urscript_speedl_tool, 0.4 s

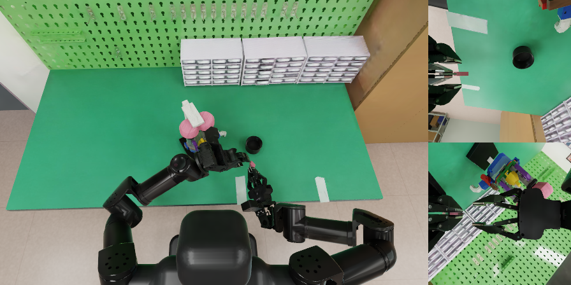R 155 1024 383, -28 0 96, 68 -71 20, 4. L 119 998 414, 68 71 21, 68 -71 20, 34. Camera 1248, 0 89 45, 100 0 0

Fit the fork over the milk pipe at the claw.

speedl(in_tool([0.001, 0.001, 0.001, 0.00, 0.00, 0.00]), a=5) # right
rq_move(255) # right
speedl(in_tool([0.002, 0.002, 0.016, 0.00, 0.00, 0.00]), a=5) # left
rq_move(177) # left
